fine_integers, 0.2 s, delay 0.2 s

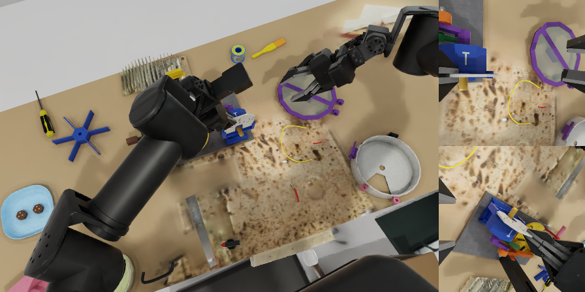R 475 -286 169, 16 69 -71, 83 29 47, 43. L 462 -112 143, -3 -51 -86, -100 4 1, 4. Camera 167 39 822, 33 -14 -93, -38 -92 0
47457,-28624,16908,-13795,-23284,-10735,4327,46210,-11152,14333,18704,-19450,5065,403

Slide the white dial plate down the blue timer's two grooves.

47467,-28626,16921,-13798,-23283,-10727,4402,46122,-11170,13017,18746,-19444,5042,0
